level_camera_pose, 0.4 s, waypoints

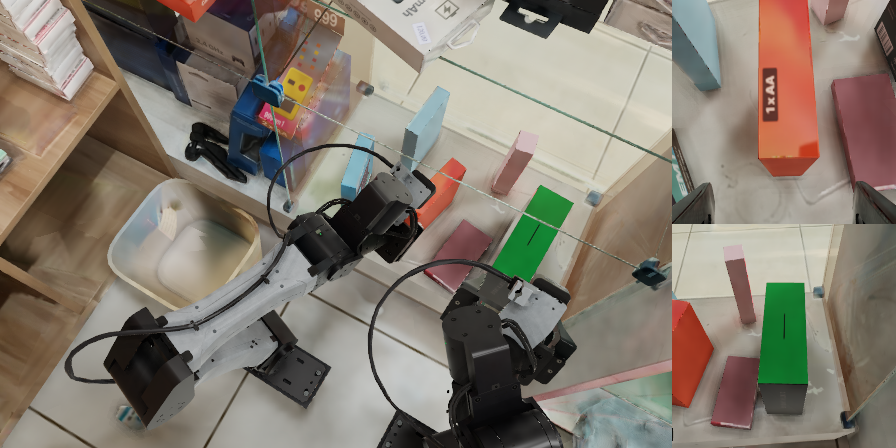R 225 748 175, 44 53 73, 85 1 -52, 98. L 102 897 351, 49 72 49, 71 0 -71, 59. Camera 1065, 0 94 35, 100 0 0
R556687294544553573585501448098 L526724338549572549571500429059

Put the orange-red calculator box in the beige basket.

L535732347533587535572501431059
